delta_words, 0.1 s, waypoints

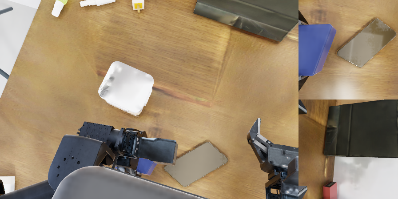R 300 760 111, 17 26 95, 98 -1 -18, 107. L -24 850 30, 29 94 -14, -19 -9 -98, 75. Camera 913, 0 98 20, 100 0 0

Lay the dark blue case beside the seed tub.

L right 23 tipaway 2 cw 2 close 41
